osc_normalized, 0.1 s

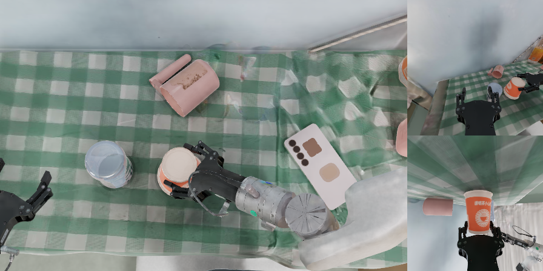R 285 91 101, 41 76 -50, -88 48 0, 66. L 256 335 202, 92 -26 -30, -28 -96 -1, 70. Camera 124 55 928, 26 0 -97, -1 -100 0

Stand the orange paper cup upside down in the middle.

[-0.002, -0.002, 0.001, 0.000, 0.000, 0.000, -0.70, 0.000, 0.000, 0.000, 0.000, 0.000, 0.000, -1.00]
